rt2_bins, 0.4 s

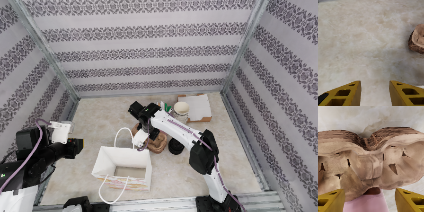R 326 11 148, 20 8 -98, 56 81 18, 52. L 222 295 297, 69 -10 -71, -14 -99 0, 30. Camera -65 -38 849, 63 -2 -77, -5 -100 -2

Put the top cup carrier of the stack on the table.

0 133 128 115 126 123 130 115 128 128 128 128 128 127 172
